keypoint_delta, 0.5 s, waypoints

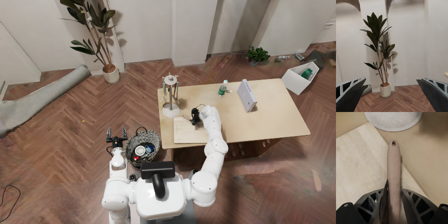R 172 1352 757, -39 88 26, 57 0 82, 20. L -391 1198 618, -17 -4 98, 98 11 17, 79. Camera 1377, -1 85 53, 100 2 0

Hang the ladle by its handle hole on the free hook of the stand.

R499453490510500516487499484
